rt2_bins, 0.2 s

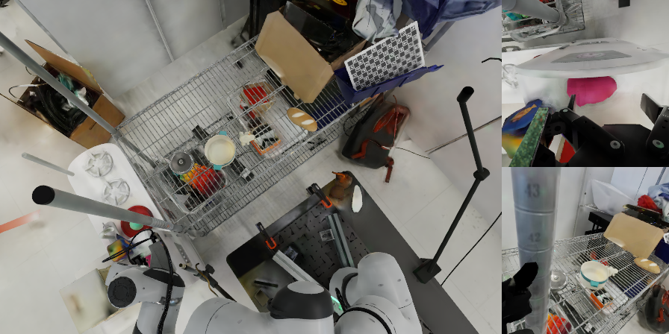R 412 542 123, 8 6 -99, -99 8 -8, 88. Camera 313 212 1271, 19 -13 -97, -54 -84 0

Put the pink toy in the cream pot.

0 129 128 128 128 127 128 1
